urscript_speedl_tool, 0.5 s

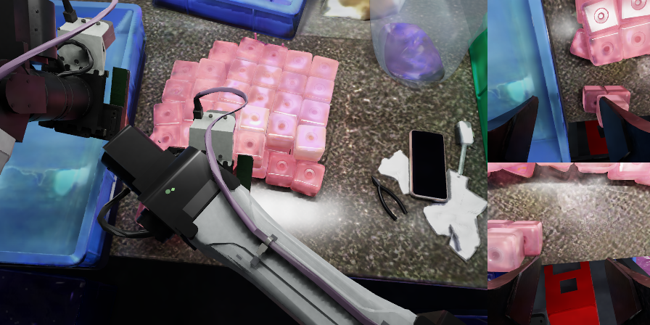R -47 539 159, 14 86 49, 99 -7 -16, 72. L -225 480 270, 9 85 52, 98 2 -21, 69. Camera 705, 0 92 39, 100 0 0

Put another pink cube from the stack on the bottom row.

speedl(in_tool([0.023, 0.118, -0.015, 0.03, 0.00, -0.05]), a=5) # right
rq_move(44) # right
speedl(in_tool([0.010, 0.116, 0.026, 0.10, -0.05, 0.07]), a=5) # left
rq_move(50) # left
